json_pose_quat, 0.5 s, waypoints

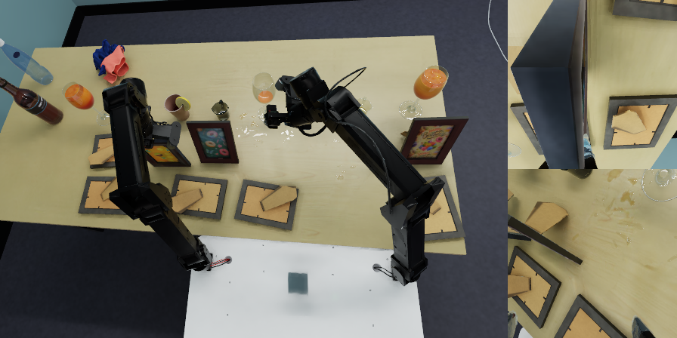R 377 61 222, 21 62 -76, 25 -78 -57, 68. L 339 465 178, -4 30 -95, -100 0 5, 13. Camera -14 11 943, 33 14 -93, 5 -99 -13
{"right": {"position": [0.377, 0.061, 0.222], "rotation": [0.320, -0.933, -0.087, -0.141], "gripper": 0.068}, "left": {"position": [0.339, 0.465, 0.178], "rotation": [0.091, -0.696, 0.702, 0.123], "gripper": 0.013}}

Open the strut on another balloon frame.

{"right": {"rotation": [0.320, -0.933, -0.088, -0.140], "gripper": 0.069}, "left": {"position": [0.358, 0.456, 0.178], "rotation": [0.079, -0.694, 0.707, 0.110], "gripper": 0.052}}
